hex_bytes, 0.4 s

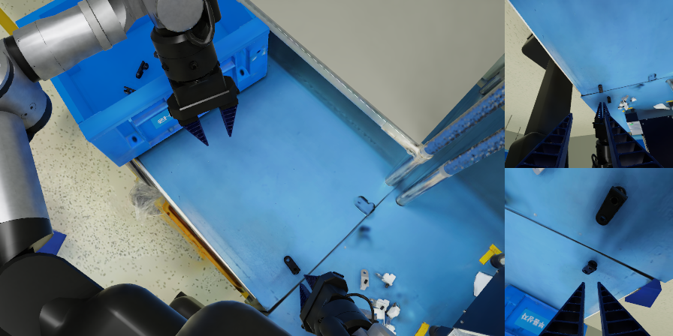R 113 943 1, -15 90 42, -43 32 -84, 19. L -66 763 267, 18 89 -42, 92 -1 39, 44. Camera 1012, 0 97 26, 100 0 0

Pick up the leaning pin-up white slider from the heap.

A0B7EB72274A9974DDD0C5EF9119C884B63170EA7A
